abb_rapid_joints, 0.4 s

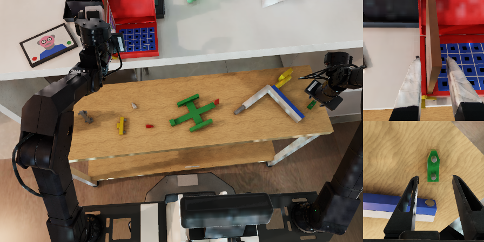R joints -16 136 -77 20 -8 30, 401 -471 -131, 18 -19 -97, -73 -68 -1, 41. L joints -12 124 -82 -14 13 -7, 549 242 108, 92 3 -40, 3 -100 0, 28. Camera 6 55 705, 38 -3 -93, -6 -100 0
T_ROB_R: MoveAbsJ [-16.0,135.7,-77.1,20.3,-7.8,30.0], vmax, fine, tool0;
T_ROB_R: g_MoveTo 41.2;
T_ROB_L: MoveAbsJ [-12.4,124.5,-82.1,-13.5,13.1,-7.4], vmax, fine, tool0;
T_ROB_L: g_MoveTo 27.5;

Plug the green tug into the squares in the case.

T_ROB_R: g_MoveTo 41.5;
T_ROB_L: MoveAbsJ [-13.0,121.7,-79.2,-13.8,13.6,-7.5], vmax, fine, tool0;
T_ROB_L: g_MoveTo 28.4;
